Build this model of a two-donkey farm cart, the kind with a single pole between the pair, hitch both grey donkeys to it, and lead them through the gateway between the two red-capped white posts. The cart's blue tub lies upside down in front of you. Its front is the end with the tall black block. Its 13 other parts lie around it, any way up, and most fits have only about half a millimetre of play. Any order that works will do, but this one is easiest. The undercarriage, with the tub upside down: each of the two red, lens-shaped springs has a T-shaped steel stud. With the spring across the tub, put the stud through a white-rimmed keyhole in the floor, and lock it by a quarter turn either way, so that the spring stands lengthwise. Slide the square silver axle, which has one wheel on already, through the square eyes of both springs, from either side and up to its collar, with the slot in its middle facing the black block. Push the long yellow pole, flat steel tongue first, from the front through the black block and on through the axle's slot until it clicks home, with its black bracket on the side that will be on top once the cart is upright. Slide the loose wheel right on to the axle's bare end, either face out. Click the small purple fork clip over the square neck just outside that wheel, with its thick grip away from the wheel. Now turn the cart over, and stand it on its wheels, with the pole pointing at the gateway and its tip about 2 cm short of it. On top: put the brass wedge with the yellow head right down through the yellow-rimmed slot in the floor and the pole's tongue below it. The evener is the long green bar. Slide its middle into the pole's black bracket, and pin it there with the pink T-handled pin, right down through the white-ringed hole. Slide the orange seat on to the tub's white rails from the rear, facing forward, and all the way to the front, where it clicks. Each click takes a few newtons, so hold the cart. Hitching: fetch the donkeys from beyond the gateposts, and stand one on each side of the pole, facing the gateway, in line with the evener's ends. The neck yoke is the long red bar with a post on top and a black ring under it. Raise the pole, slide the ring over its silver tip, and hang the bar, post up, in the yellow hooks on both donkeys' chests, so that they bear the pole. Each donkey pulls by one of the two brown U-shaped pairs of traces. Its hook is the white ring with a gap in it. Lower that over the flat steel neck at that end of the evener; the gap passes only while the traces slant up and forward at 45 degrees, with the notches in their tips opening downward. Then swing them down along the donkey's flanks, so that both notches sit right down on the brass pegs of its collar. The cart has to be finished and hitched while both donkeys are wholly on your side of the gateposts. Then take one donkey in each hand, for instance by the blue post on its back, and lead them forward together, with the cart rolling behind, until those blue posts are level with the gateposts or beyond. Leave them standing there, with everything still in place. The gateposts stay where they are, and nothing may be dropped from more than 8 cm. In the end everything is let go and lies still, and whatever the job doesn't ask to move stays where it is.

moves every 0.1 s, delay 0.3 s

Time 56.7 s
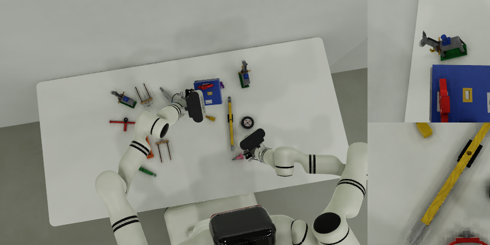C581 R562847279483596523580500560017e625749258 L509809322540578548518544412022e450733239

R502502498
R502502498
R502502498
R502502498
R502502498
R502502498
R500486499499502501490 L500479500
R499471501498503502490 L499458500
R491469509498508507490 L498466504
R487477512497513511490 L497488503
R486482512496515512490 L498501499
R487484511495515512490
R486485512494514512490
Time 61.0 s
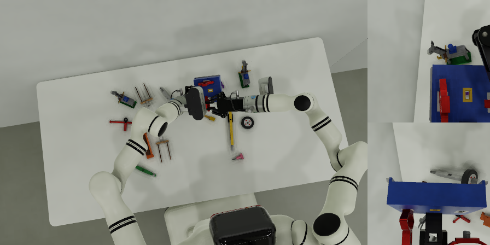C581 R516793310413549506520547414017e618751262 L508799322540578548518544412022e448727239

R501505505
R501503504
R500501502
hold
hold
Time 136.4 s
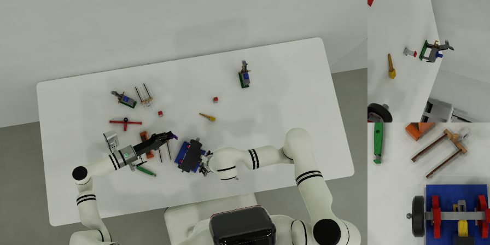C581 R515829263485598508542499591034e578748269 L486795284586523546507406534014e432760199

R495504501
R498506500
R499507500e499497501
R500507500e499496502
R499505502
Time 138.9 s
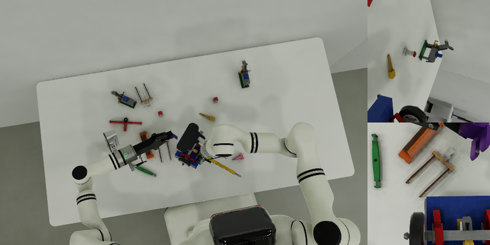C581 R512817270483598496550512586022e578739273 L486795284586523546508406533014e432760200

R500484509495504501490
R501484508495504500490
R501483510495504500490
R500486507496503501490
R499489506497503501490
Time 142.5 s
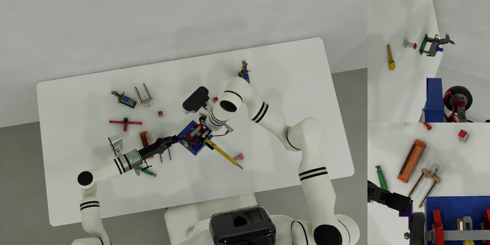C581 R514798281480595477564530571022e575727276 L490794281586523546507406534014e433762194

L501499499
L501499499
L501500499
L502500498
L502500498
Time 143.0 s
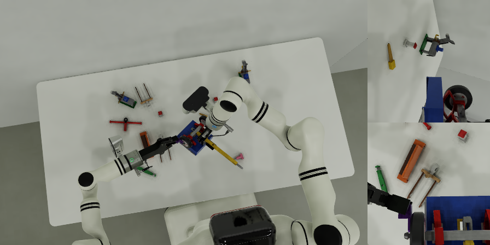C581 R514798281480595477564530571022e575727276 L491794280586523546507406534014e432762193

L502499499
L502499498
L503499497
L504500497
L505499496
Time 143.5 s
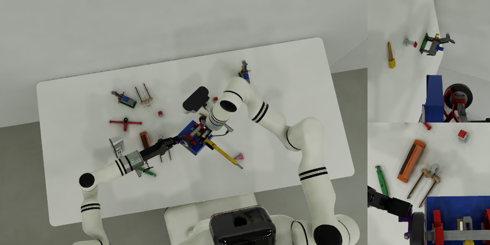C581 R514798281480595477564530571022e575727276 L491794280585524546507406534014e432762192

L505499495
L506499494
L504499497
L502500499
L502500499
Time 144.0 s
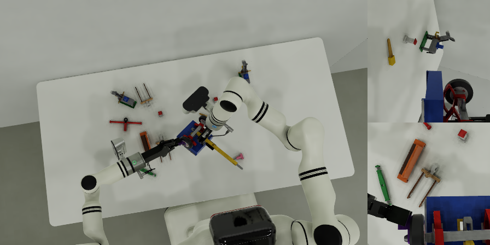C581 R514798281480595477564530571022e575727276 L493793278585524546507406534014e433762190

L502500499
L502500499
L502500499
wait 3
L501500499500501500514
L501500499500501500514
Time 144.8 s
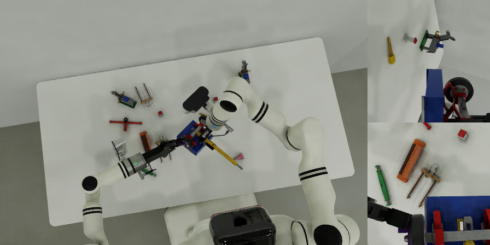C581 R514798281480595477564530571022e575727276 L494793278585524547507406535014e433763189

L500499500500500500511
L498499502
L498500501
L498500501
L498500501
L490497496
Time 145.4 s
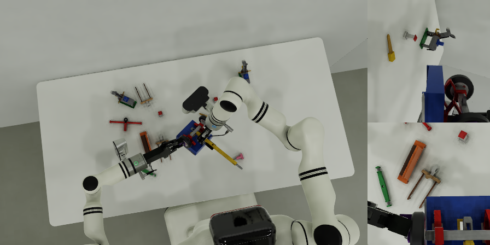C581 R514798281480595477564530571022e575727276 L495793277586524546507406535026e433763189

L481495492
L479495490
L482495490
R502499498499498508490 L487507492500500508492
R504498495499497516490 L490519494499499516492
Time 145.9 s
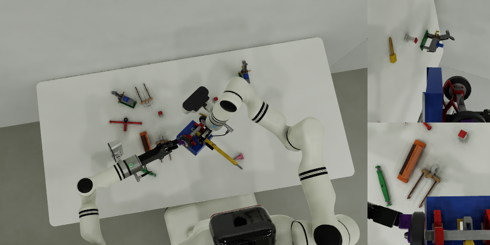C581 R514798281480595477564530571022e575727276 L491792276585524546507406535026e431762188

R508499496499498519490 L491524493499500520494
R508499495500498520490 L489524493499500520500
R507498495500498520490 L490524494498501520500
R508498495500498519490 L490524493498501520500
R507498496500499519490 L490522494499502520500
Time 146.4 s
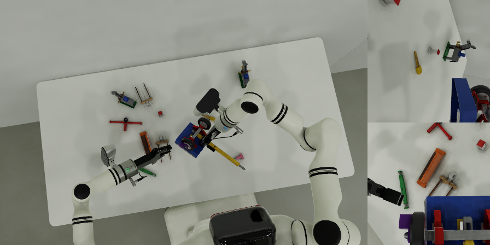C581 R514797279464590475554542573022e589733276 L484797272580539546524410536019e427757183

R506498495500500519490 L490522494499502520500
R506498495501500519490 L490522495498503520500
R506498494501500520490 L491521495498504520500
R505497494501500520490 L491521496498504520500
R505497494501501519490 L491521496498505520500
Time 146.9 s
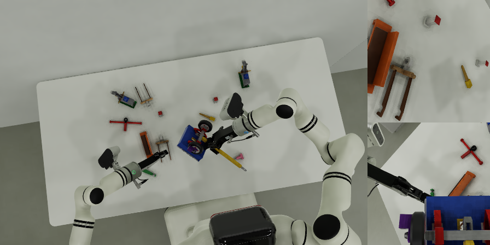C581 R518795276434571473530557577022e611749266 L479811268559569542556428540018e421749182

R505496494502502519490 L491520496497506520500
R506497494502502520490 L492520495496506519500
R506497494501502520490 L494520496496506518500
R506497493501502519490 L495521495496506518500e514512528
R503497495500501511490 L499511499498504511500e510510517
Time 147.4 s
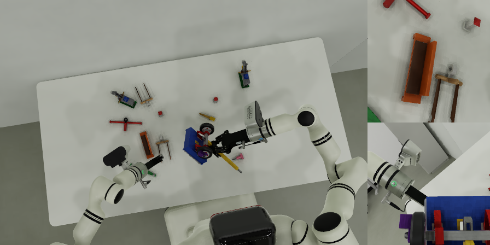C581 R520793273414545475507558581022e619762251 L473823265533588533580455540018e420744192

R502497496500502510490 L501510498497503509500
R502496497502502512490 L497513496496503511500
R504498495500501512490 L499512496496504510500
R502497497500501507490 L500506499498503505500
R501497498500501506490 L500506499498502505500
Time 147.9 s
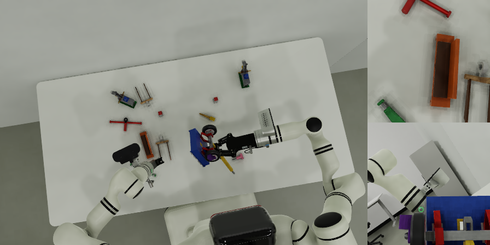C581 R523792271405522478494555583022e619769241 L469831263512596525590480538018e424747203

R501497498501501507490 L498507498498502506500
R501498497500501506490 L501507498498503505500
R501498497500501506490 L499506498498502505500
R502497497501501506490 L500506498498502505500
R502498497501501506490 L500506499498502505500
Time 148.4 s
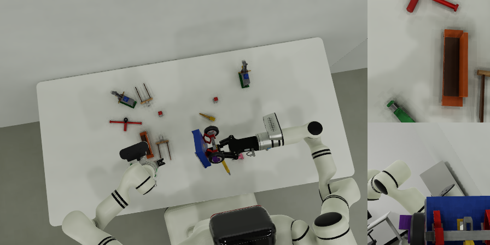C581 R524791270402510480488552584022e616772237 L468836261501598520594492535018e428748210

R501498498500500505490 L500505499498501504500
R500498499 L501502499
R499497499 L502501499
R500498499
R500498498
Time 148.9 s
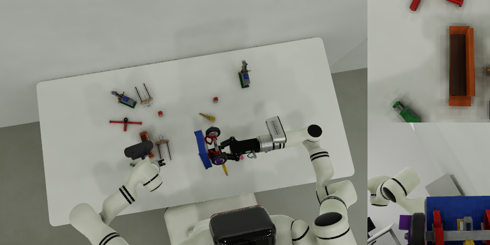C581 R525791270402502482485550585022e615773235 L467838261493598516594501533018e431750214

R499498499
hold
hold
hold
hold
L496498514
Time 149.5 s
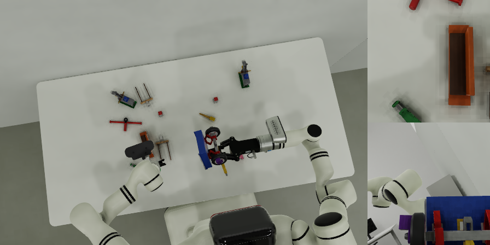C581 R524791269402501481485550585022e614773236 L467839261493598516594501533018e432750215

L491496529
L493496526
L495497523
L494497524
L494496525
L497500519e507502506
L498503515e507504504
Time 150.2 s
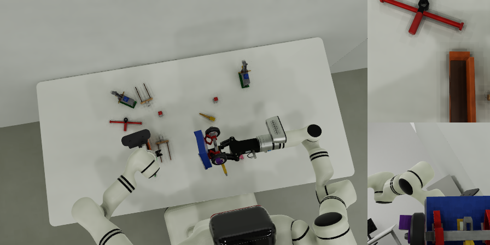C581 R524791269402501481485550585022e614773236 L463838271493599516595502532018e434747219

L499505511
L500503509
L501504505
L500506502
L499507501
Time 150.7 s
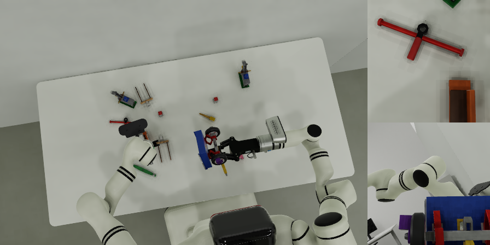C581 R524791269402501481485550585022e614773236 L461838279493598516595502532018e437747223

L499508500
L500505500
L500505500
L499505500
L499504499500500499482
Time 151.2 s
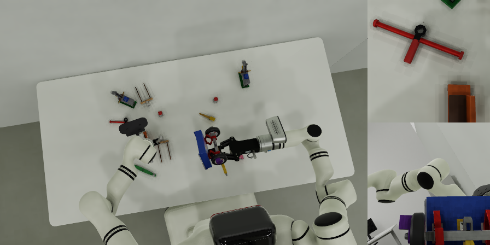C581 R524791269402501481485550585022e614773236 L461841280493598516595501533018e438748223

L499502499500500499482
L498501500500500500491
L499500500500500500495
L499500500500500500495
L499500500500500500495
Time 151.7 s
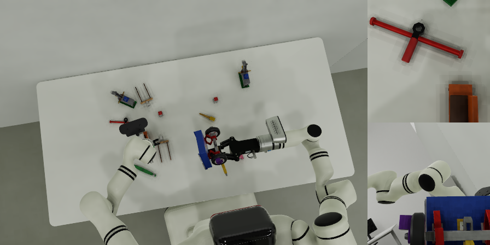C581 R524791269402501481485550585022e614773236 L461842280494598516595501532006e438749223

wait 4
L501485500500499498495
L502470500501499497495
L501475502
L507478501504497492495
L515474500506495485495
L513472500506494482495
L513474499506494482495
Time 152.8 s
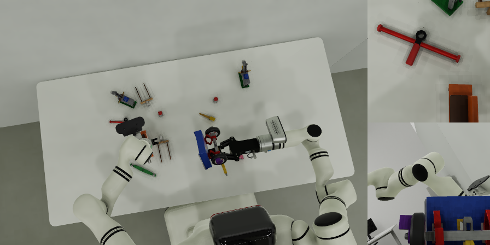C581 R524791269402501481485550585022e614773236 L462834281498598518594496533006e434746221

L514474498505494482495e487507471
L514475497504495481495e490509472
L515476497504495481495
L516475498504494481495
L517473499503495481495
